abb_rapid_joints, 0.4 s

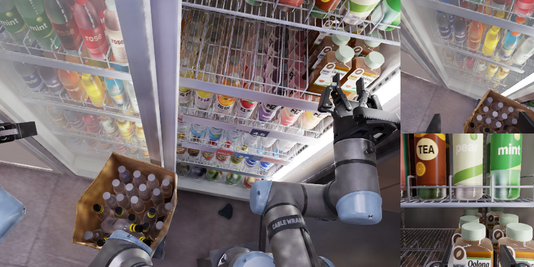R joints -104 -67 -145 30 84 0, 383 -478 172, 94 -35 -2, -35 -94 0, 54. L joints -44 -54 -110 -85 69 41, 379 278 139, 49 -1 -87, 1 -100 1, 88. Camera 85 -12 695, 38 -16 -91, -19 -98 9
T_ROB_R: MoveAbsJ [-103.9,-66.7,-144.5,30.2,84.0,-0.2], vmax, fine, tool0;
T_ROB_R: g_MoveTo 54.2;
T_ROB_L: MoveAbsJ [-43.9,-53.8,-110.5,-85.0,69.2,41.1], vmax, fine, tool0;
T_ROB_L: g_MoveTo 87.6;

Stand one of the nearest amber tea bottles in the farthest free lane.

T_ROB_R: MoveAbsJ [-100.3,-71.6,-143.4,36.0,77.6,-0.7], vmax, fine, tool0;
T_ROB_R: g_MoveTo 54.6;
